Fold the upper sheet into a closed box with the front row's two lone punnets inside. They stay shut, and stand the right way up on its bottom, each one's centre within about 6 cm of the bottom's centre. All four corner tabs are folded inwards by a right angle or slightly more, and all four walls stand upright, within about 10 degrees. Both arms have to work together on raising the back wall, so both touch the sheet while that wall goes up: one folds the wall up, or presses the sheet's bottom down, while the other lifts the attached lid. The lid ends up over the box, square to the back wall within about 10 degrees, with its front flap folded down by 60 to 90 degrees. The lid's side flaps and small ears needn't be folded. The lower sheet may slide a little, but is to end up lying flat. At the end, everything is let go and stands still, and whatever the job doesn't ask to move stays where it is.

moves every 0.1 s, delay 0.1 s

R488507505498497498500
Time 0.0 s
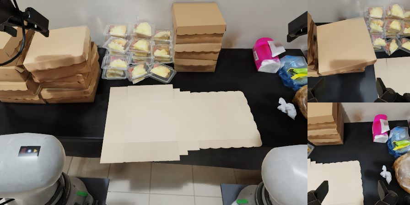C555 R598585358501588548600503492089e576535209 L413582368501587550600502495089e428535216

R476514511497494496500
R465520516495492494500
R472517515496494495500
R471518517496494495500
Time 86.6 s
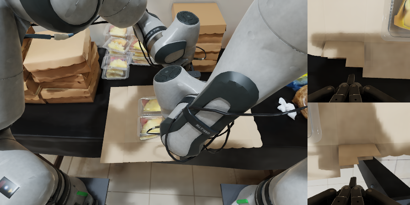C555 R526670316522597486598478502000e563509282 L524671400500599516400501495000e456533327

R502522498 L502519504497503501500
R502520501 L503515500498503500500
R502517504 L503510499499503500500
R502509510502501501500 L504502496496503500500
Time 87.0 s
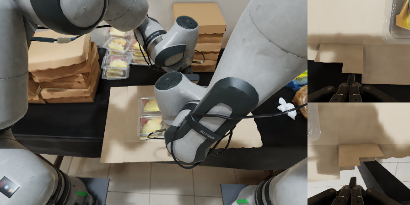C555 R526674315522597488598478503000e561510284 L523676400499599514400500495000e457535329

R500503515506500501500 L504495492492502500500
R500497517507499501500 L504489488490502499500
R500493517507499501500 L503486485489502499500
R501490518508499501500 L502484483489502499500
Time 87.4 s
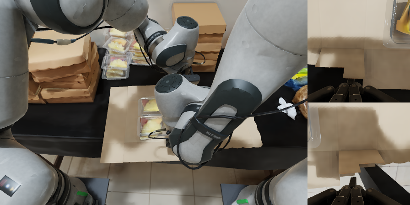C555 R526674318522597493598478503000e561511286 L524676398499599510400500495000e456536330

R502489520509499501500 L501483481488503500500
R502492515507499501500 L501484484490503500500
R503494514506499501500 L501485485491503500500
R504495512505499501500 L501486485491502500500
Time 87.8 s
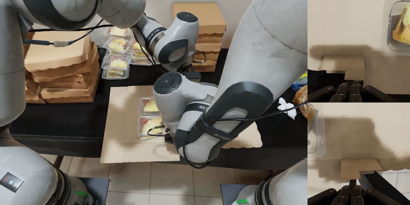C555 R525671323522598502598478503000e563510284 L524674394500600502400500496000e454535331

R505496512505499501500 L500487485491502499500
R505497511505499502500 L501487485491502499500
R505497511505499502500 L500487486492502499500
R505498510504500501500 L500487486492502499500
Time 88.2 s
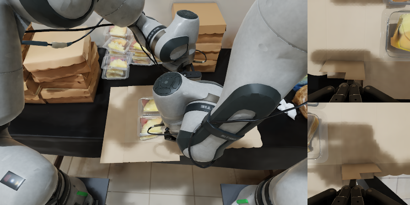C555 R525670326522597506598478503000e563510283 L524673391500600497400499495000e453535331

R506498509504500501500 L501487487492503499500
R505498508503500501500 L501487488493503499500
R505499506 L501488490494503499500
R505500505 L501488492495502499500
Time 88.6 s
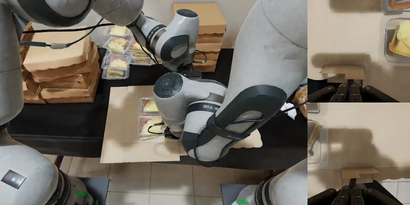C555 R525670328522597510598478503000e564509282 L524673389500600494400499496000e452534331

R505500503 L501489494495502499500
R505501503 L501489494496502499500
R504501502 L501489495496502499500
R504501502 L501489495496502499500
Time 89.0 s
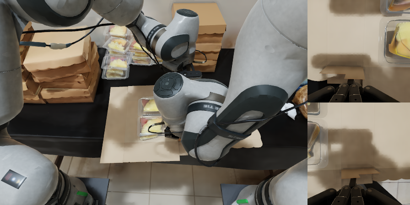C555 R525669328522597511598478502000e564509282 L524673388500600493400499496000e452534331

R504501501 L501490496497502499500
R504501500 L500493498
R502500500 L500496499
hold
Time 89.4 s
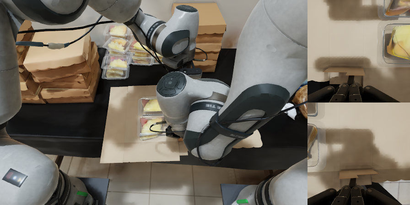C555 R526670329521597511598479502000e564509282 L524670387500599490400500497000e451533331

hold
hold
hold
hold
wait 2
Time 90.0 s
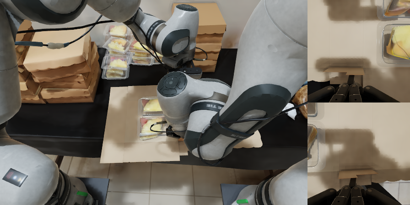C555 R526670329521597511598479502000e564509282 L524670387500599490400500498000e451533330

hold
hold
hold
R500500504 L500502494
R500500508 L500502489
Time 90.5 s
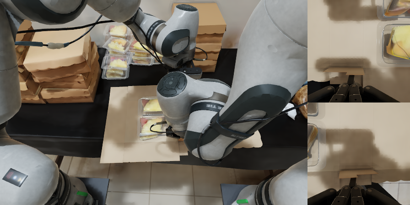C555 R526670329521597511598479503000e564509282 L524670387500599490400500498000e451533330

R500500507 L500502490
R499500507 L500500493
R498500505 L500499497
R498500505 L500498499
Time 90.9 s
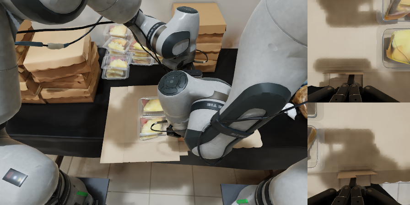C555 R527670330521597511598479502000e564509282 L524671385500599488400500498000e451533330

R498499495496500500500 L500497509505499500500
R498498486492500500500 L500496520509499500500
R486497481491501501500 L487494527511499503500
R475495479493500501500 L472492531513500506500
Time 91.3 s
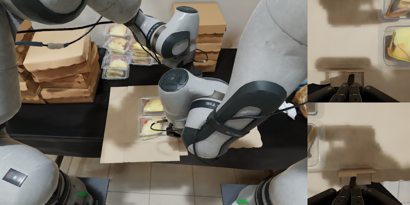C555 R526670329519598507598481503000e564509282 L524670387500600491400500499000e451533330

R465494479494500501500 L463490532513500508500
R471495484495500500500 L469491524511500507500
R469497486495501501500 L466493517510500507500
R466499487494501501500 L461495511511500508500
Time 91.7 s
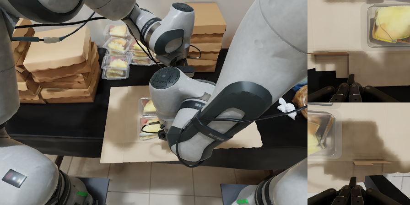C555 R517668324516599502599484504000e563509281 L514669395494600500400494500000e450531329

R461501485493502501500 L454496510512501509500
R467503486493502500500 L463496507510500507500
R464505485492502501500 L462495506510500507500
R462507485492502501500 L460495507510501507500
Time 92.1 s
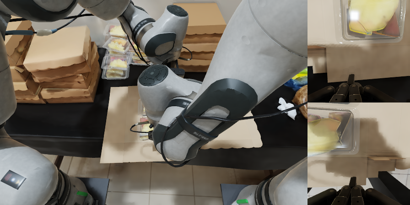C555 R509667322514599500599487504000e561510282 L504669398486599506401486500000e449529326

R458507484491501501500 L455495508511501508500
R465507485492501500500 L464495506510501506500
R464507484492501500500 L463494505510501506500
R462506484492502501500 L461494506510501507500
